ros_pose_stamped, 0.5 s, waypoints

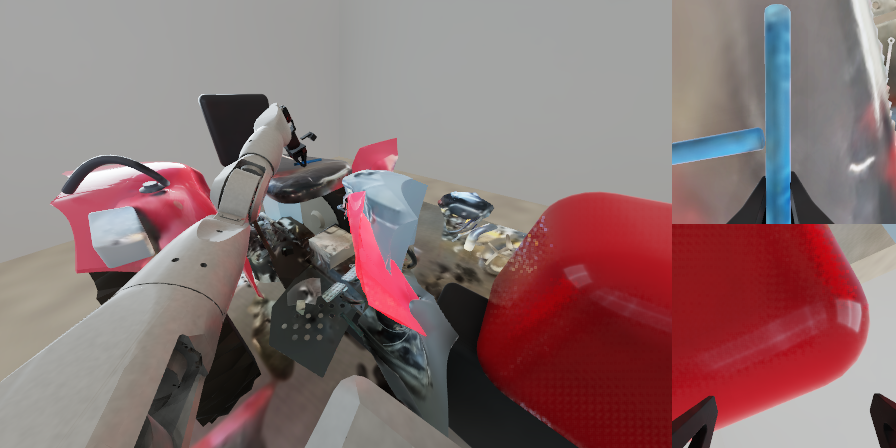R 392 -215 597, 81 0 -59, 27 89 37, 89. L 756 681 531, 36 -11 -92, -42 -91 -6, 12. Base. Head 33 35. Camera 111 79 799, 69 45 -57, 54 -84 -1
right_pose: {position: {x: 0.3920, y: -0.2147, z: 0.5966}, orientation: {x: 0.211, y: 0.867, z: 0.109, w: 0.438}}
right_gripper: {position: 0.0891}
left_pose: {position: {x: 0.7556, y: 0.6808, z: 0.5315}, orientation: {x: 0.957, y: -0.217, z: 0.194, w: 0.015}}
left_gripper: {position: 0.0121}
base: {forward: 0.0000, left: 0.0000, turn_left: 0.000}
head: {pan: 0.571, tilt: 0.612}

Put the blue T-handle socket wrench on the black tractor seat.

right_pose: {position: {x: 0.3920, y: -0.2148, z: 0.5966}, orientation: {x: 0.211, y: 0.867, z: 0.109, w: 0.438}}
right_gripper: {position: 0.0899}
left_pose: {position: {x: 0.7445, y: 0.6836, z: 0.5198}, orientation: {x: 0.961, y: -0.213, z: 0.172, w: 0.031}}
left_gripper: {position: 0.0000}
